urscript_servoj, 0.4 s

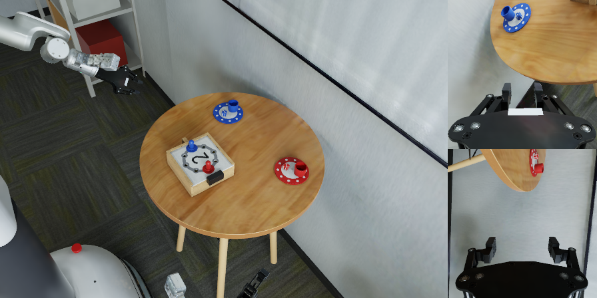R joints 69 81 -119 -90 -11 -7 -31, 453 -399 114, 85 35 -39, 38 9 92, 65. L joints -30 81 60 -108 -35 16 0, 470 323 143, 74 -20 -64, -61 -60 -51, 27. Camera 223 -614 911, 35 56 -75, 86 -51 2
servoj([1.2023, 1.4144, -2.0757, -1.5629, -0.1991, -0.1300, -0.5353]) # right
rq_move(15) # right
servoj([-0.5220, 1.4192, 1.0465, -1.8899, -0.6099, 0.2746, 0.0040]) # left
rq_move(156) # left

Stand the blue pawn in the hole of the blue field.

rq_move(13) # right
servoj([-0.5190, 1.4222, 1.0487, -1.8884, -0.6089, 0.2731, 0.0031]) # left
rq_move(151) # left
